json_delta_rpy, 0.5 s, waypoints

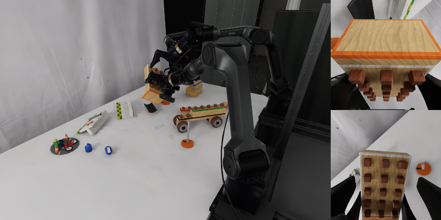R 505 -62 220, 70 7 -71, -43 -75 -50, 99. L 495 -3 154, 87 -25 -43, 46 72 52, 95. Camera -47 715 497, 50 -73 -47, -83 -56 0

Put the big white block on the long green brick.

{"right": {"position": {"x": -0.1, "y": 0.1, "z": 0.0}, "rotation": {"roll": 0.1, "pitch": 0.0, "yaw": 0.0}}, "left": {"position": {"x": -0.2, "y": -22.3, "z": 23.6}, "rotation": {"roll": -3.6, "pitch": -2.8, "yaw": 0.7}, "grip": 0.55}}
